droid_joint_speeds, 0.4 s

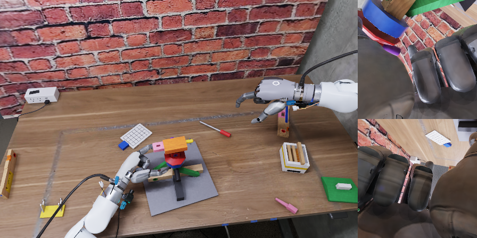R joints -3 -56 -44 -48 -34 79 -2, 567 -253 239, 12 42 -90, -75 -56 -36, 62, tips -66 -130 232, -63 -203 233, -26 -147 133, -5 -150 127, 11 -158 120. L joints 49 40 41 -74 -10 -46 8, 490 51 125, 1 -96 -26, 100 1 -1, 73, tips -84 127 218, -83 214 217, -34 149 119, -14 153 120, 4 157 115. Camera 41 66 873, 64 -10 -76, -15 -99 0

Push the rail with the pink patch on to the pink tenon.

[0.26, -0.11, -0.27, -0.09, -1.16, -0.14, -1.00, 0.31, 0.000, 0.000, 0.000, 0.000, 0.000, 0.000, 0.000, 0.000, 0.000, 0.000, 0.000, 0.000, 0.000, 0.000, 0.000, 0.00, 0.00, 0.00, 0.00, 0.00, 0.00, 0.00, 0.19, 0.000, 0.000, 0.000, 0.000, 0.000, 0.000, 0.000, 0.000, 0.000, 0.000, 0.000, 0.000, 0.000, 0.000, 0.000]
